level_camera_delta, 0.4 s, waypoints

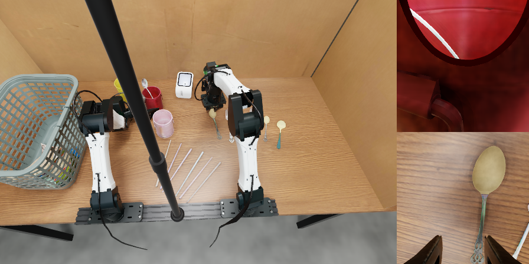R 67 757 623, -7 99 7, 96 5 26, 34. L -235 821 713, 78 15 60, 61 -2 -79, 89. Camera 852, 1 84 55, 100 -1 0

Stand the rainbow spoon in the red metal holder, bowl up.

R523552505489506493501 L500500500500500500495
